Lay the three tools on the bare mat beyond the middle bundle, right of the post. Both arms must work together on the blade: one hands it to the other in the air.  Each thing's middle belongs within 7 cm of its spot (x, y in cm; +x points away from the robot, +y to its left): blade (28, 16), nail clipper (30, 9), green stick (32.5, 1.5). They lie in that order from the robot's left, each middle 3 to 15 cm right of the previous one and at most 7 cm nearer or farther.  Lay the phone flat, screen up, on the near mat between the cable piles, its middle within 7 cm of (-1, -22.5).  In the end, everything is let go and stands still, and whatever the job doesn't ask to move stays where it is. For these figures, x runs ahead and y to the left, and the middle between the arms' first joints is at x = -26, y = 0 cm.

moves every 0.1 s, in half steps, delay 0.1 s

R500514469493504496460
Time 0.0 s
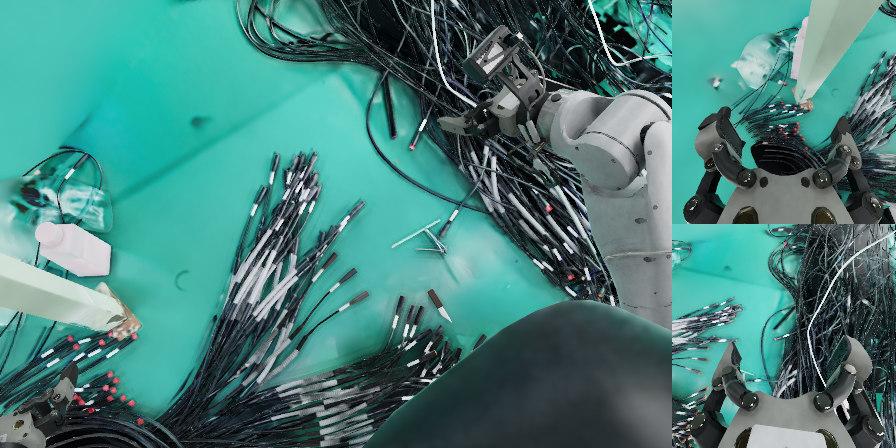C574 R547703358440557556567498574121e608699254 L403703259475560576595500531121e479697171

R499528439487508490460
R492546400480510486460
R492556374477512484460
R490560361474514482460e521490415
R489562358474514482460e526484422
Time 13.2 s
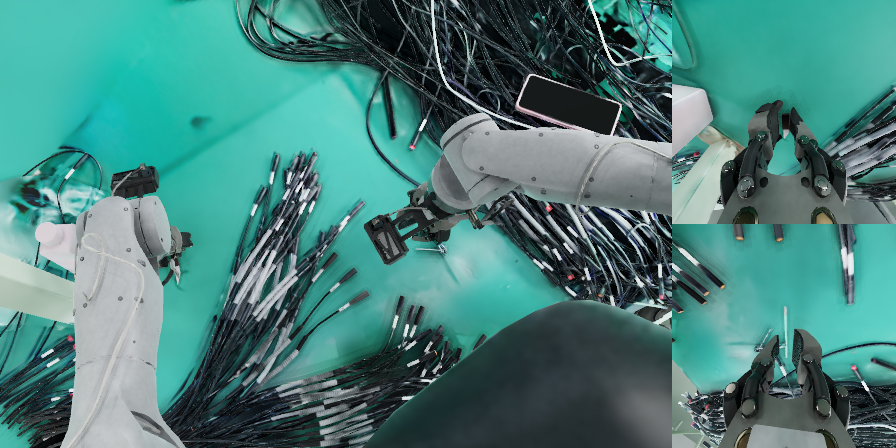C574 R534748317475596487452499588018e620660303 L434753312497599516597499523009e453658231

R504508498 L497504501
R502504497 L499502497
hold
hold
hold
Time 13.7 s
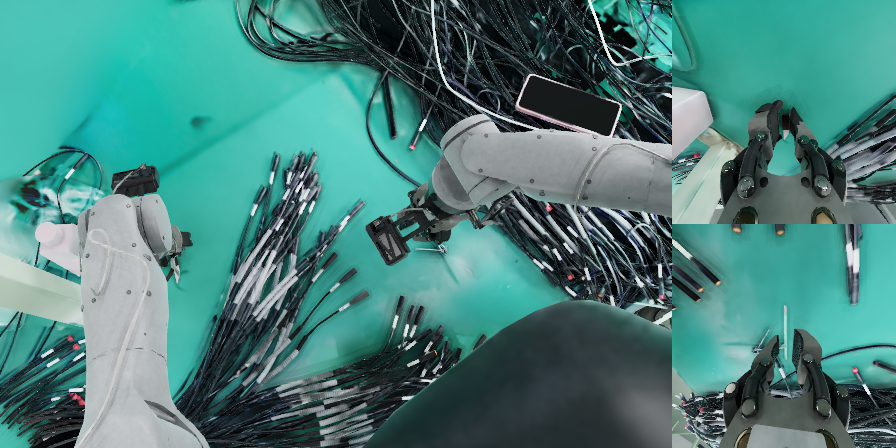C574 R534749317475596487451499587018e620661303 L434753312496599515597500523009e457658233

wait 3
R498506499 L498502499500500500514
R498510499 L498502499500500500514
R498510499 L500500500500500500511
R500510500 L502498504
R500512500 L502498504
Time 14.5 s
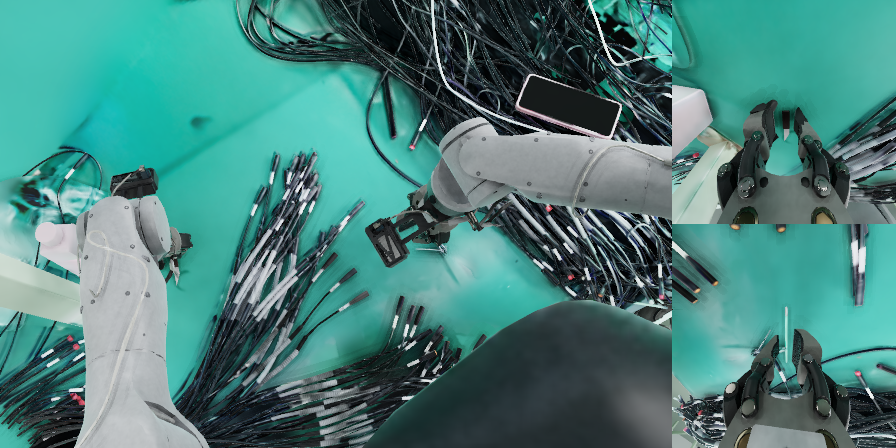C574 R534751317476596487451499587018e619662302 L433754311497599515597500524021e457658233

R501510498
R499510497 L501498503
R498512499
R500510500
R500506500
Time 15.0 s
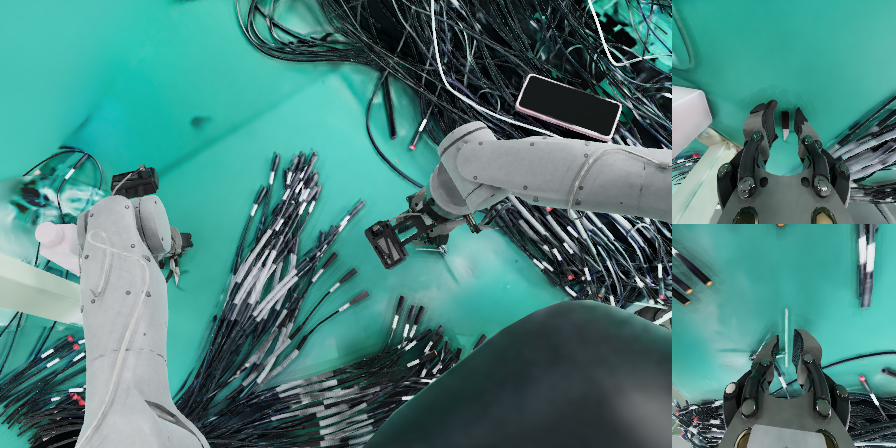C574 R534754317476596487451499587018e618663302 L434754311497599515597500524021e457658233

Re496490507
R500504500e495490509
R501502503
R502504504
R500500500
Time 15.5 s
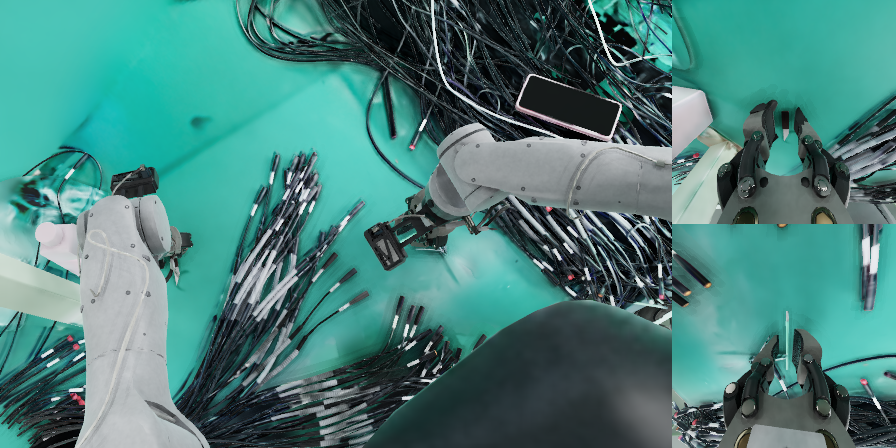C574 R534755316475596486451499587018e618662303 L434754312497599515597500524021e457658233

hold
hold
hold
R500502500500500500491
R500502500500500500491
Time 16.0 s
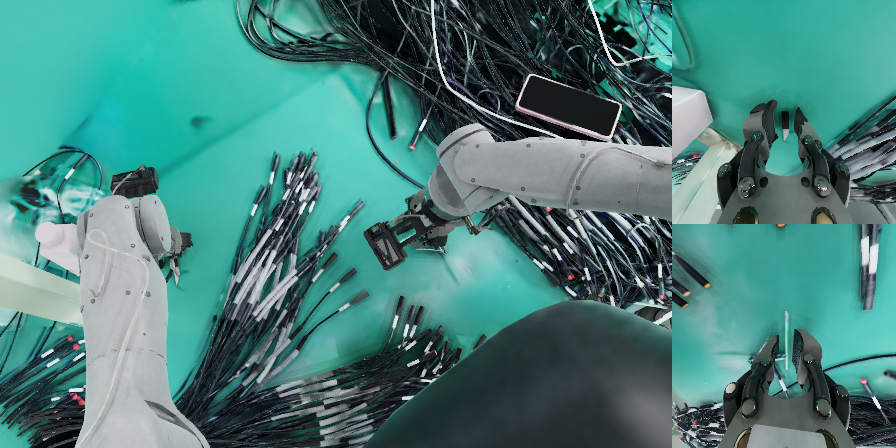C574 R533755316475596487451499587017e618662303 L434754312497599515597500524021e457658233

R500502500500500500485
R500502500500500500491
R500502500
hold
hold
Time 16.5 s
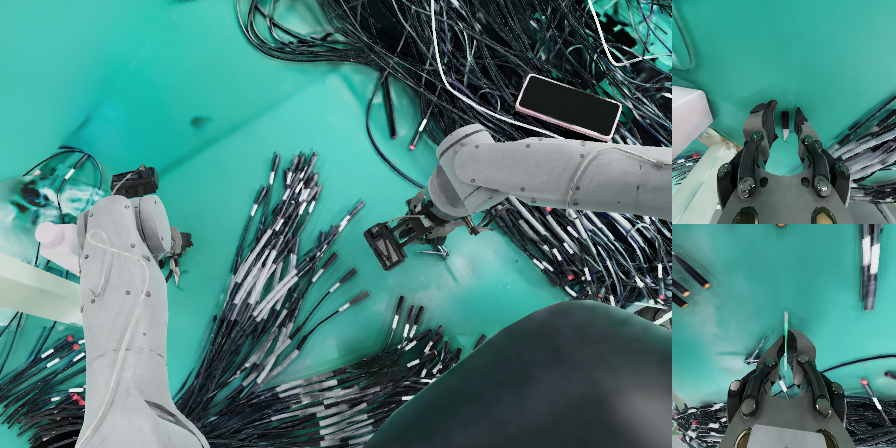C574 R534755316475596487451499587002e617662303 L434754312497599515597500524021e456658232

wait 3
R491500499 L504468493
R482498499 L507436488
R479472497 L514412453
R483446497 L524400426
R473408507500508504499 L528414391e401486373
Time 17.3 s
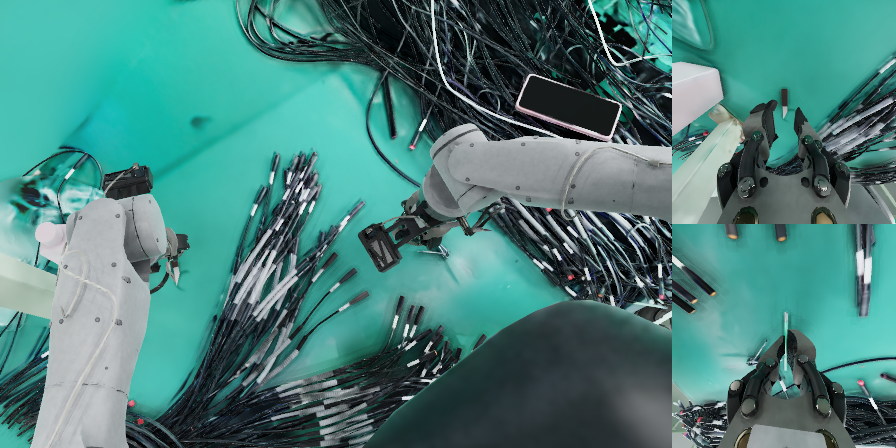C574 R532754316476596486451500587002e616662304 L435743308496599515597500525021e443657223

R462384512500516504499 L533434375
R428416522501538510499 L532450368
R401460529499558513499 L531450370
R393486520494562515499 L531448370
R391490519494564515499 L530448369
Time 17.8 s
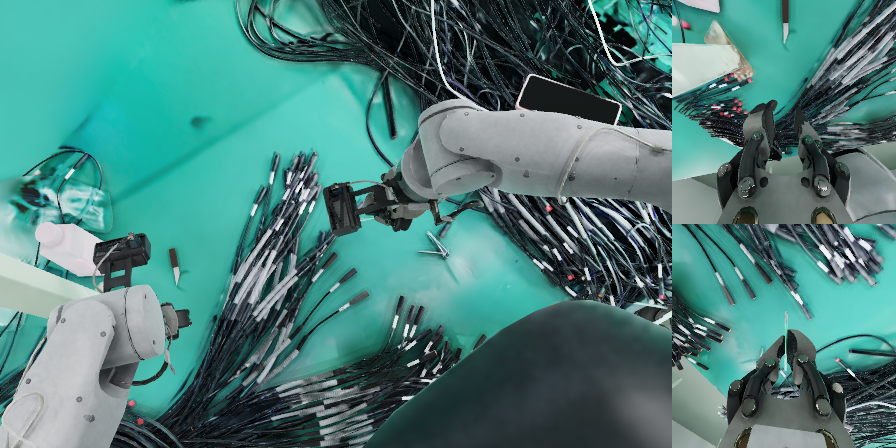C574 R518735320468595493478499597002e613659306 L442725277496599515597500524021e423653192

R391494519493564512499e428552492 L527452381
R392492517493562512499e419554487 L524458393
R389492515494562515499 L516470426e496458437
R389494515494562515499 L510482452e498466461
R389494515494564515499 L503492479
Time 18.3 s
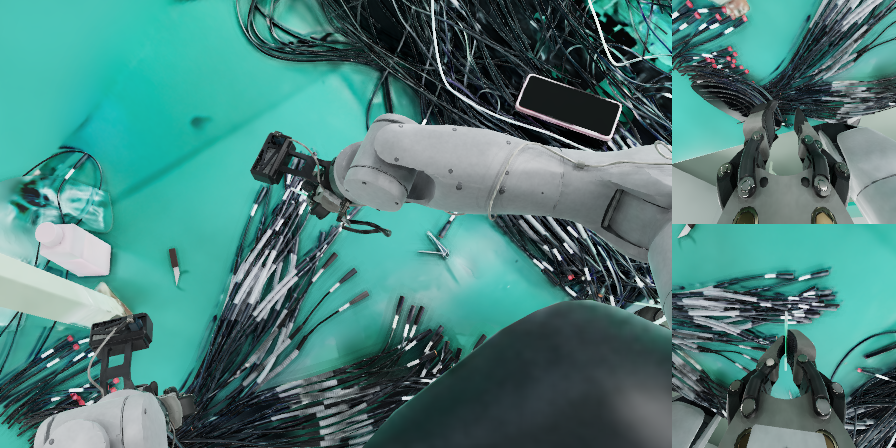C574 R490733328459590514543505590002e592671304 L448713249497599515597499524021e419642168

R389492515492564514499 L502498492
R389496515492560514499
R391500519495558513499
R407530515497542510499e384512433
R420554508496528507499e391504428
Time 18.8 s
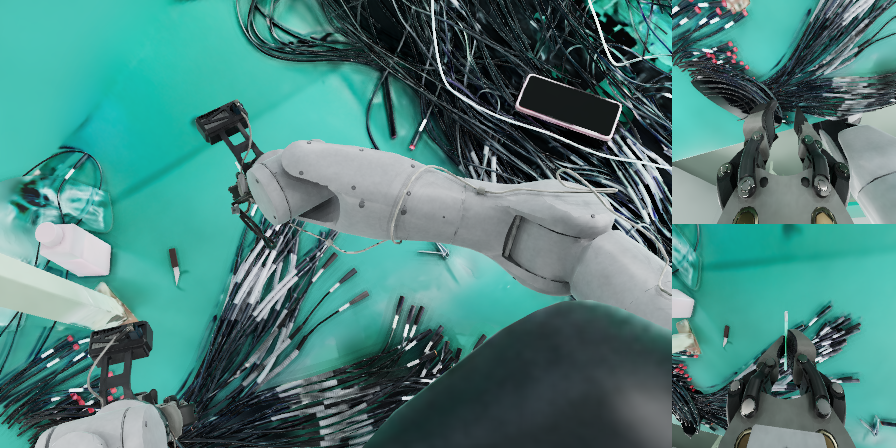C574 R464734335463586533583516553002e565675295 L448713247497599516597500523021e419640166

R446578500493516503499 Le496484502
R460580501495506501499 Le495484504
R476558502
R486536501
R490512501
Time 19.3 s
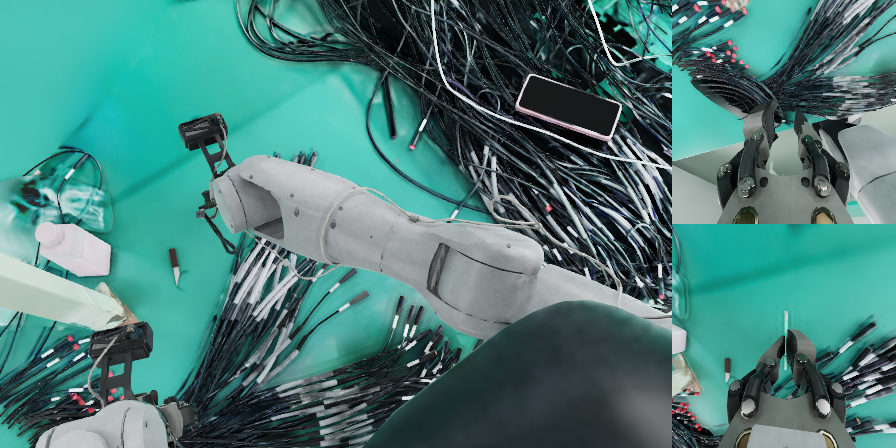C574 R454750337464587535588519544002e545673283 L448713247497599515597500524021e419639166

R496500500
R497498501
hold
R497496501
R497498501
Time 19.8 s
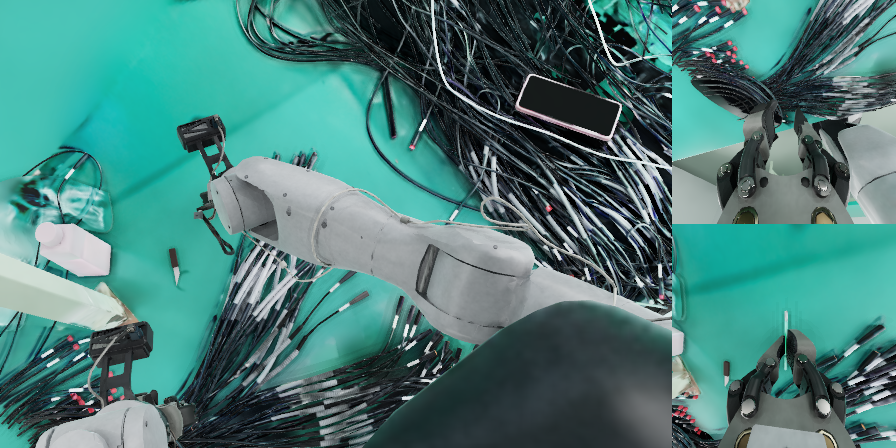C574 R453752337464587535588519544002e541670281 L448713247497599515597500524021e419639166

hold
hold
hold
hold
R500498500500500500514
R500498500500500500514
